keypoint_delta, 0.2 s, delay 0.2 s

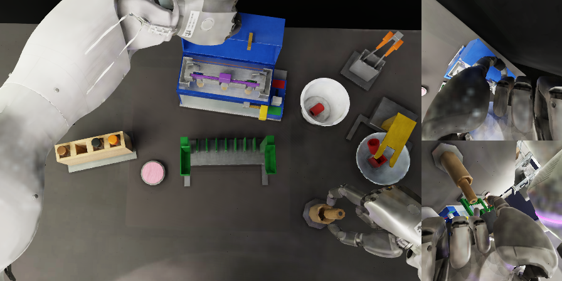R 218 734 -14, -67 74 0, -1 -1 -100, 31, tips -54 -66 200, -50 -105 199, -29 -70 100, -9 -76 95, 9 -85 85. L 8 655 340, 17 74 65, 99 -12 -12, 18, tips -44 83 192, -42 109 192, -23 78 97, -4 79 90, 17 85 83. Camera 866, -1 99 16, 100 1 0

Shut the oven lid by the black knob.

R500500500500500504500500495t500500500i500500500l500500500 L496490481495506495507504494t500500500i500500500m500500500r500500500
